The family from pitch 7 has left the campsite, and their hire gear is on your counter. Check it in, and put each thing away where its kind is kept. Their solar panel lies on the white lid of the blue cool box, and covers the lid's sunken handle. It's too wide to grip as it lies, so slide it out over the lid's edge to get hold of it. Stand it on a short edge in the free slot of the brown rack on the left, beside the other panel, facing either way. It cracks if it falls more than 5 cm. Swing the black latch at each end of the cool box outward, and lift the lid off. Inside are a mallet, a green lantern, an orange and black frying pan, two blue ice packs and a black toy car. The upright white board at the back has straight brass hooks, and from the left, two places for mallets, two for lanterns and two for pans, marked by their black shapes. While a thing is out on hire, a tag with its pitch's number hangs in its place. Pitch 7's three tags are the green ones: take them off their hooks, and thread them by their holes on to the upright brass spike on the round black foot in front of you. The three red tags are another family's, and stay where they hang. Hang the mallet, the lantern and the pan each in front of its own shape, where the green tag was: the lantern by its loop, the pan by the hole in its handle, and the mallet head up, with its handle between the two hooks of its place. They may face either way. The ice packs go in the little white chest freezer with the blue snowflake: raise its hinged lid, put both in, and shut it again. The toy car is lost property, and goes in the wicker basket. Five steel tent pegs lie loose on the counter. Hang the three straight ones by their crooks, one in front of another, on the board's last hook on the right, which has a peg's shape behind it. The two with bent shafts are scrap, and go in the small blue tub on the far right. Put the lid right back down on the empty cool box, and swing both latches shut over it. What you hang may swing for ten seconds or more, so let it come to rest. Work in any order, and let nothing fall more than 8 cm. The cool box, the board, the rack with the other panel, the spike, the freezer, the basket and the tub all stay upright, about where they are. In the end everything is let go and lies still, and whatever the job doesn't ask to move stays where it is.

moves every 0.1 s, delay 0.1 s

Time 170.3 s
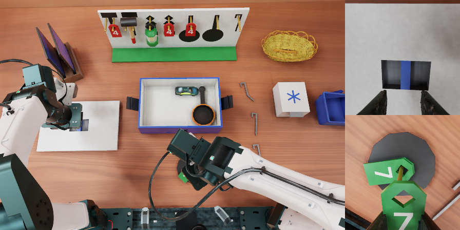C571 R518684269498600501579501562029 L424685305497599515600503501033

R500501497
hold
hold
hold
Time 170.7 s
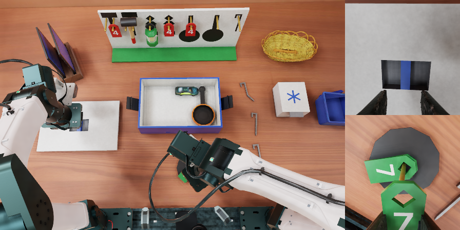C571 R518685268498600499579502561029 L424685305497599515600503501033

hold
R498503500499500498490
R497508500499499497490
R497512501498499496490
R497514502497500495490
R498513502497500495490
R497511503498500496490
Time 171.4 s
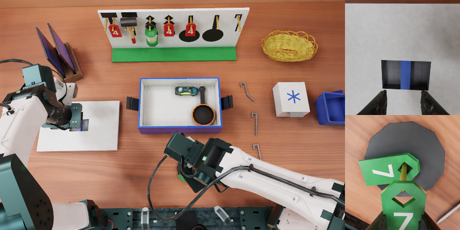C571 R518689267502600496579500562029 L424685305497599515600503501033

R496508503499500497490
R496507504499500497490
R496507504
R495507504499500497490
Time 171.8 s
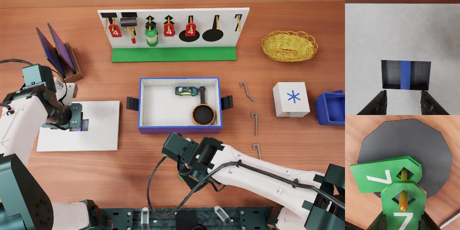C571 R519693267507600494579499562029 L424685305497599515600503501033

R496506504
R495503505
R495500505
R495499505
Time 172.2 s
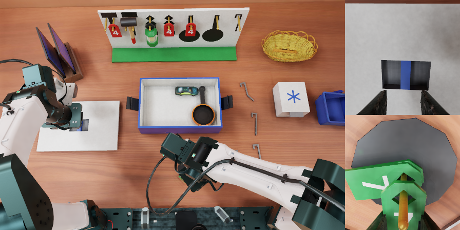C571 R519695267509599492579498562029 L424685305497599515600503501033

R495499505
R495499505
R496499504
R498499503
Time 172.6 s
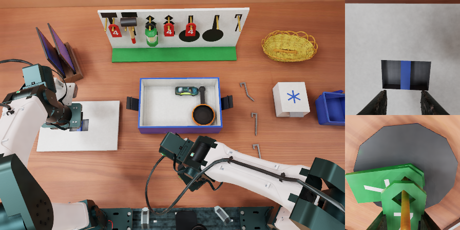C571 R518695267509599492579498562029 L424685305497599515600503501033

R499500502
hold
hold
hold
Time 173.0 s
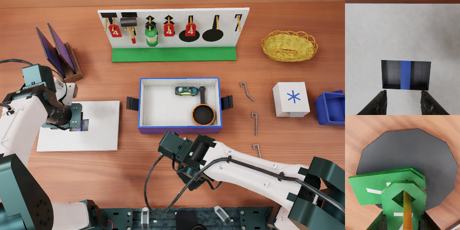C571 R517695268509599492579498562029 L424685305497599515600503501033

R500500500500500500517
R500500500500500500517
R500500500500500500514
hold
hold
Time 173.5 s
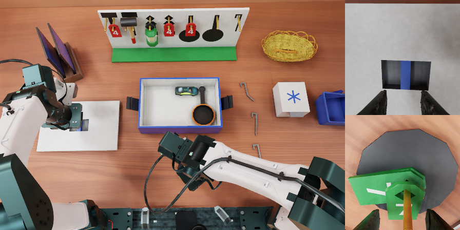C571 R517695268508599492579498562044 L424685305497599515600503501033

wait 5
R501490500
R501481500
R500464502
R499449504
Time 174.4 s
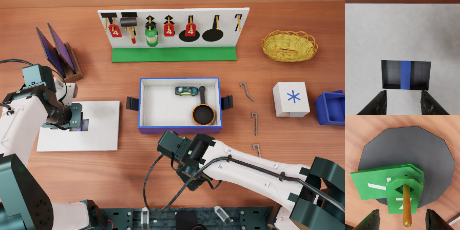C571 R518692267511599491578497562044 L424685305497599515600503501033

R498448518504505505500
R499456531505509507500
R507472550506517506496
R512482564507522506500
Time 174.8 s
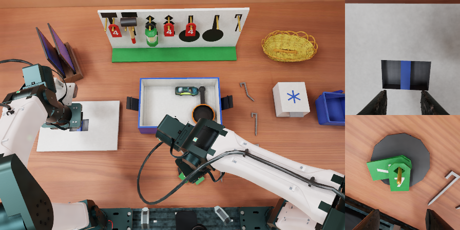C571 R517677274507599493583499556044 L424685305497599515600503501033

R514488573507525505495
R515493576506525504500
R514494577506526504495
R514493576506527505500
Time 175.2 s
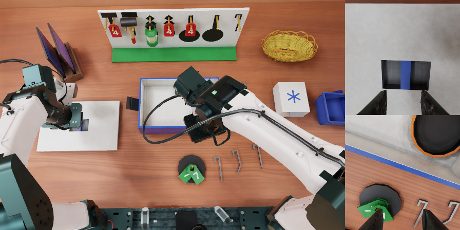C571 R520673298499600498595502531037 L424685305497599515600503501033

R512499562504523503500
R510506549501519501500
R506516529497512499500
R505522516495507498500
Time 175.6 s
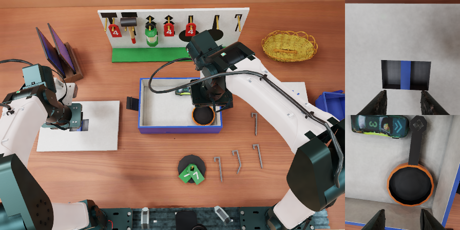C571 R523673319495600503600504508035 L424685305497599515600503501033

R505516506496504498500
R504507504499503499500
R503500504
R503498504
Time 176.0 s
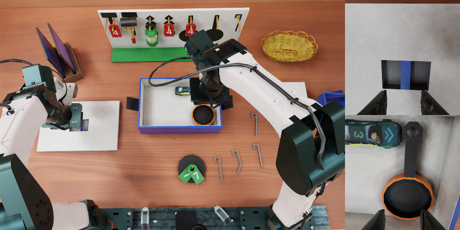C571 R523678321498600498600502505035 L424685305497599515600503501033

R503498504
R503498504
R503499504
R503499503
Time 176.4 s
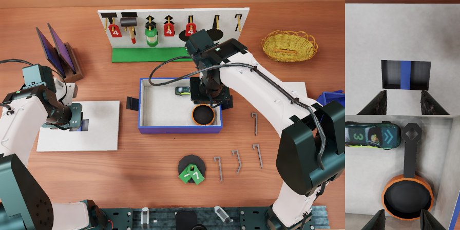C571 R523678321498600499600502504035 L424685305497599515600503501033

R502499501
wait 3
R501505503499500499500
R501510507498501499500
R501519512496501498500
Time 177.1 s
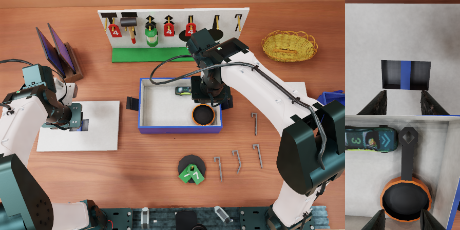C571 R524678322498600500600502503035 L424685305497599515600503501033

R502527512494501497500
R502526509494501497500
R502523505495500498500
R501518503496500498500
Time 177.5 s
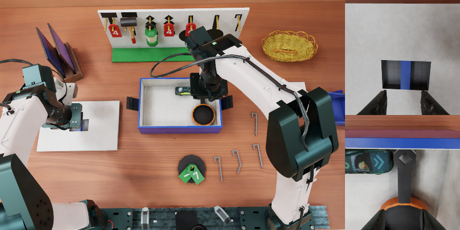C571 R524685327500600496600500500035 L424685305497599515600503501033

R501517502496500498500
R500515501496499498500
R501515500496499498500
R501514499496499498500
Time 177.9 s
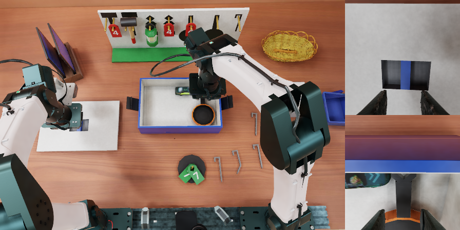C571 R524688328501600493600499500035 L424685305497599515600503501033

R501514497496499498500
R501514497496499498500
R501512497496499499500
R501509497497499499500
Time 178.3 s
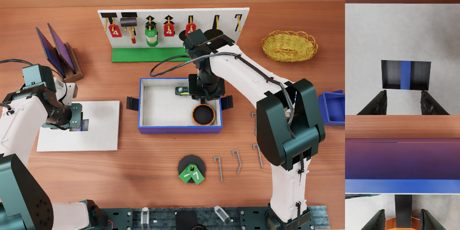C571 R524691328502600491600498500035 L424685305497599515600503501033

R501507497
R501506497
R501506497
R501506497
R501506497
R501504498
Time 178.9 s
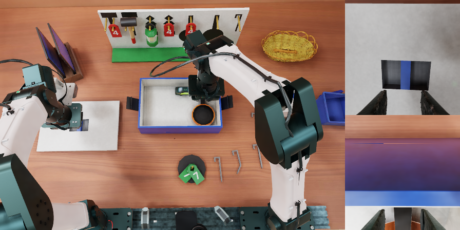C571 R524692328503599490600497500035 L424685305497599515600503501033

R500502498
hold
R500500499499500500466
R500500499499500500466
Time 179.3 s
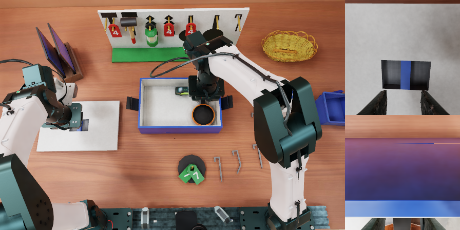C571 R524693328503599490600497500024 L424685305497599515600503501033

R499500500500500500489
R499500500500500500488
R499500500500500500488
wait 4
R499492499502500501490
R498483498504499502490
R499464498509499505490
R500444497513499507490
R500426498519500509490
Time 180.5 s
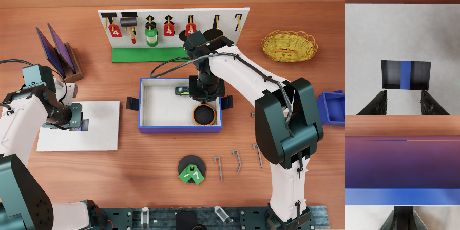C571 R525691327502600491600498500013 L424685305497599515600503501033

R499419500522499510490
R503435505526500507490
R506452510529501504490
R512469513531502499490
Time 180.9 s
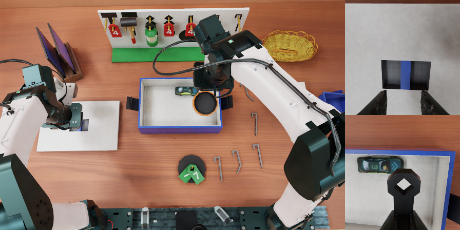C571 R524668331491598517600509501013 L424685305497599515600503501033

R515477515533502495490
R516480516535503493490
R517480516535503492490
R519481516535504492490
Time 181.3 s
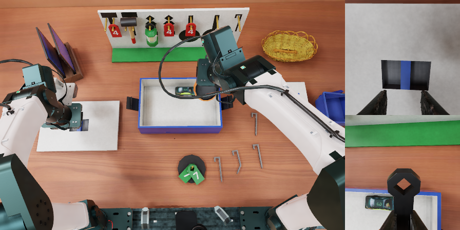C571 R526661339490584554599511502013 L424685305497599515600503501033

R520481516535505492490
R521482515534505491490
R522483514533505491490
R521485513532505491490
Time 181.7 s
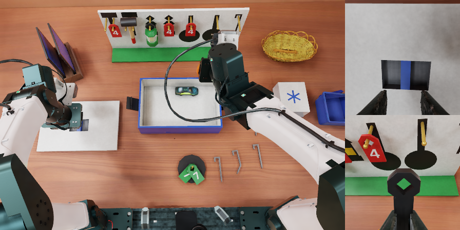C571 R529655348493553585600509503013 L424685305497599515600503501033

R521491513529506490490
R518513512519506489490
R518528512512505490490
R513537511505504492490
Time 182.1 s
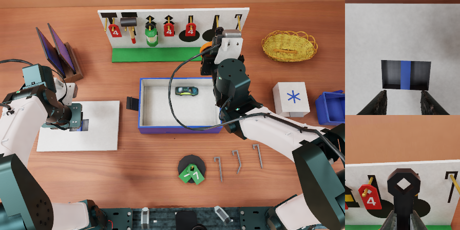C571 R531650354497518598600506502013 L424685305497599515600503501033

R510541510501503494490
R507538510499502496490
R506530512
R504512516
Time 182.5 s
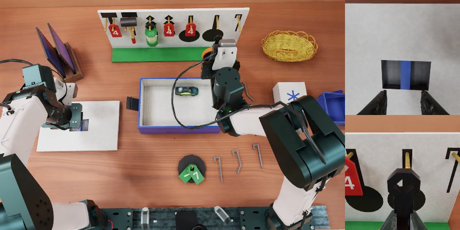C571 R533665358500517599600500499013 L424685305497599515600503501033

R501497520
R501489514503500501490
R500491507
R500496501
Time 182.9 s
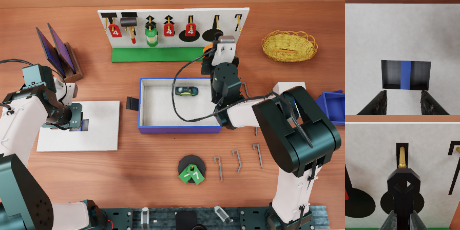C571 R534667364503516599600500497013 L424685305497599515600503501033

R500496500
R499496500
R500496500
R500496500
R500496500
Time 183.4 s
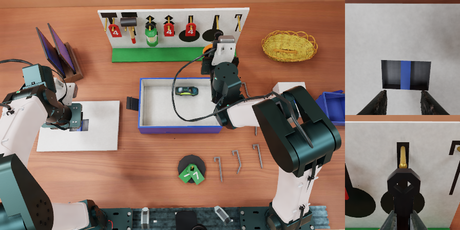C571 R534667364502516599600500498013 L424685305497599515600503501033

R500496500
R500496500
R500496500
R500496500
R500496500
R500496503
R500496506502500501490
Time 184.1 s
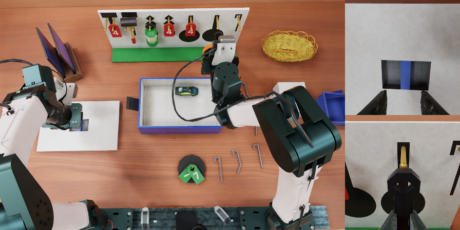C571 R534667364502516599600500498013 L424685305497599515600503501033

R500495509
R499497508
R499501505
R499505502
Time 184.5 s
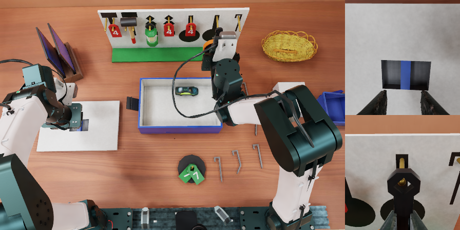C571 R534665366502514599600501498013 L424685305497599515600503501033

R499506502
R499507502
R500507501
R500507500
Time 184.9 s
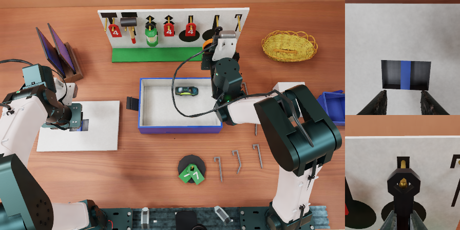C571 R533665366501514599600501498013 L424685305497599515600503501033

R500504500
hold
hold
hold
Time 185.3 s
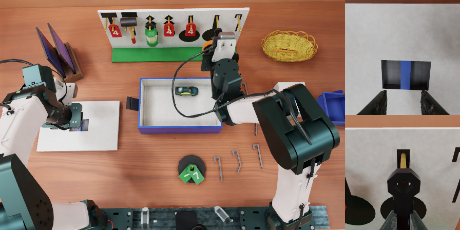C571 R533666366501515599600501498013 L424685305497599515600503501033

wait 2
R500500503
R500500506501501500490
R500500506
R500500504
R501499502
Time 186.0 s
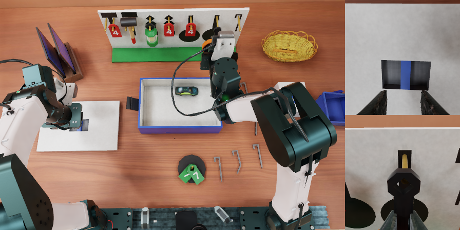C571 R533667368501514599600501498013 L424685305497599515600503501033

R501498501
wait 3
R501499505
R502499508501501501490
R501500508
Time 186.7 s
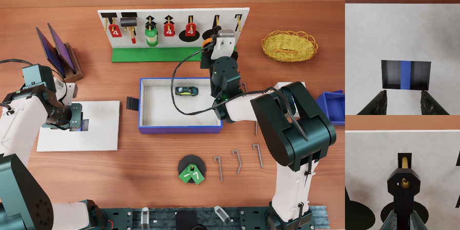C571 R533666369502513599600501498013 L424685305497599515600503501033

R500502507
R500502507501501500490
R500503508
R500504508
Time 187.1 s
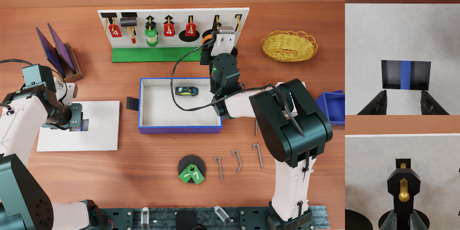C571 R533666371502512599600502497013 L424685305497599515600503501033

R501502505
R501501502
hold
hold
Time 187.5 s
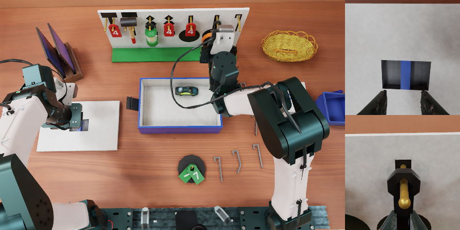C571 R533667373503511599600502497013 L424685305497599515600503501033

hold
R500501500500500500516
R500501500500500500516
R500501500500500500512
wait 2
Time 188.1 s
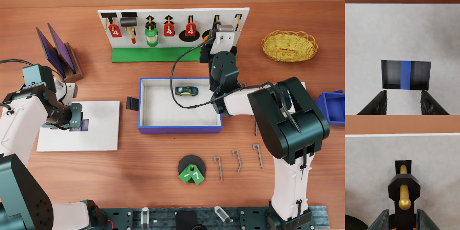C571 R533667373503511599600502497028 L424685305497599515600503501033

hold
hold
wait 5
R499500492
R497499485
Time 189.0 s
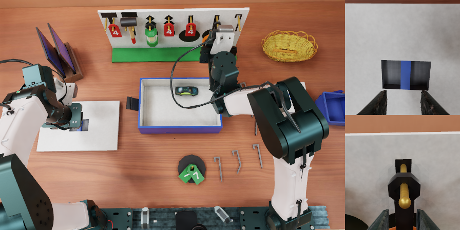C571 R533666373503511599600502497028 L424685305497599515600503501033

R498499476
R499495470
R496478463500500501500
R493462458501500502500
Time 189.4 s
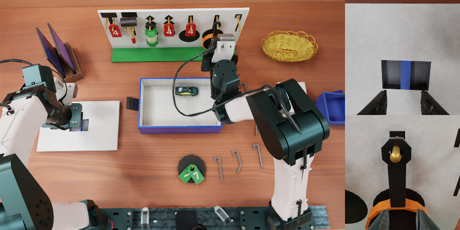C571 R534671367503515599600500497028 L424685305497599515600503501033

R489464457493499503512
R485476457483499504512
R481486460477499506518
R479487464476500509513
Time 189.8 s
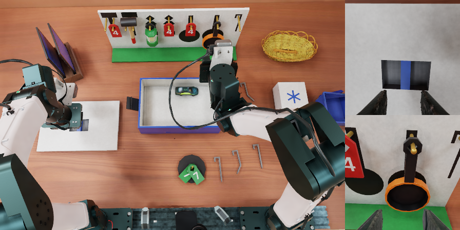C571 R531667354502533594600495500043 L424685305497599515600503501033

R476487470475501511519
R473482475476502513513
R469481475477501514519
R466483474476500515513
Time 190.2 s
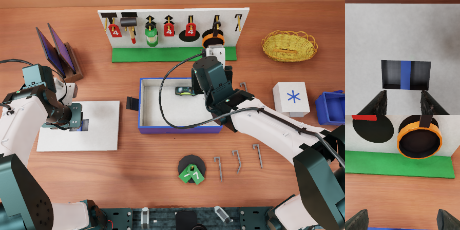C571 R527671343504567574600493501068 L424685305497599515600503501033

R465488474474500514518
R464493474473500513512
R465507478475500511512
R468518480477499508507
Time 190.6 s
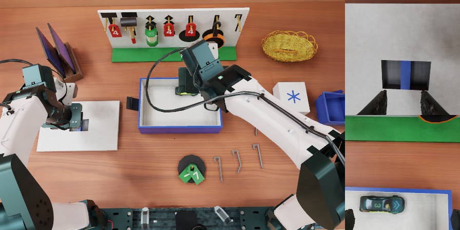C571 R520669335500587549600500502090 L424685305497599515600503501033

R473521487483499505500
R477520492489499503500
R484511494494499502500
R490503493497500502500
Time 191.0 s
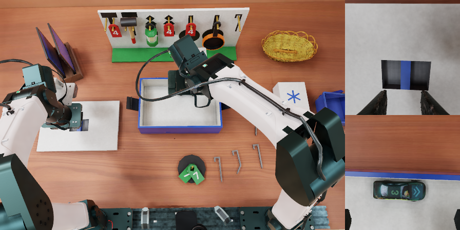C571 R514676333497594533600502502095 L424685305497599515600503501033

R493497494
R494496495
R494496495
R494496495
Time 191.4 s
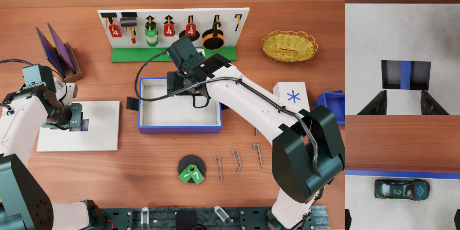C571 R513677333497595532600503502095 L424685305497599515600503501033

R495496495
R497497497
R498497499
R499496500
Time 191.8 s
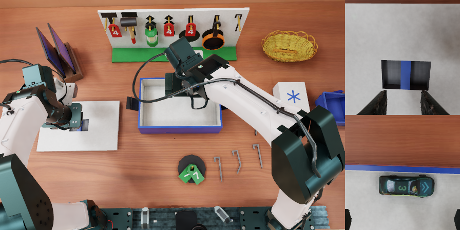C571 R512677332496595531600504502095 L424685305497599515600503501033

R500497500
R500497500
R500498500
R500498500
R500498500
R500498500
R500498500
R500498500
hold
R500498500
hold
R501504504499500499500
R503510509498501499500
R503519514497502498500
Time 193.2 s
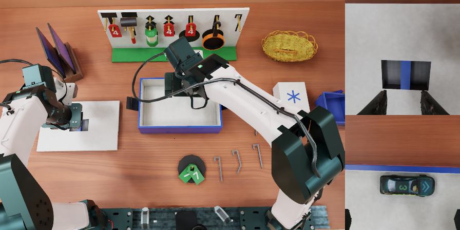C571 R511677332496595531600504502095 L424685305497599515600503501033

R504530516495502496500
R505537513493502495500
R508537508493501495500
R508532505494501495500
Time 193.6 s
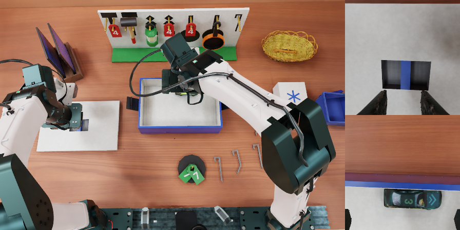C571 R510680336497595530600503501095 L424685305497599515600503501033

R507529505495501496500
R506527505495501496500
R507527504495501496500
R507526504495501496500
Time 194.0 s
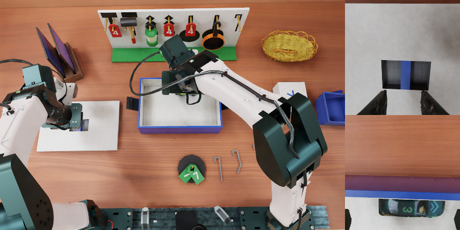C571 R509684336499596527600501501095 L424685305497599515600503501033

R508526502495501496500
R508527502495501496500
R509525502495501496500
R508522502496501497500
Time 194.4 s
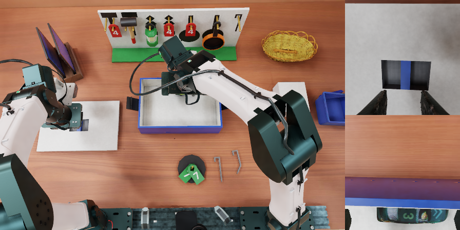C571 R509687336500597526600500501095 L424685305497599515600503501033

R508519502496501497500
R508518502496501497500
R508518502496501497500
R509519502496501497500
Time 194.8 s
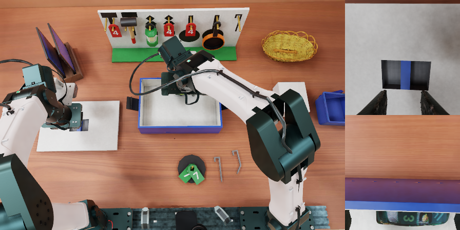C571 R509688337500597525600500501095 L424685305497599515600503501033

R508517500497500497500
R505509500
R501503499
R501502499
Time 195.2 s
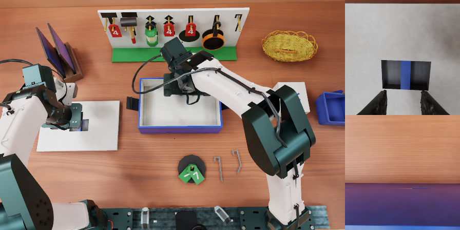C571 R511692337502597522600498500095 L424685305497599515600503501033

R501502499
R501502499
R501502499
R501502499
R501502499
R501502499
R501502499
hold
